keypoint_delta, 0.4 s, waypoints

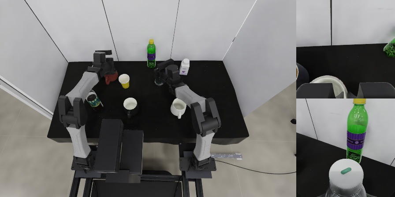R 58 823 622, -44 37 82, 88 1 47, 58. L -237 815 655, 21 61 76, 98 -16 -15, 7. Camera 934, -2 88 48, 100 2 0

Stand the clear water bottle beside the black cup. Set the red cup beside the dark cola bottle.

R470491384513496502436494472 L363472403484498506498495502
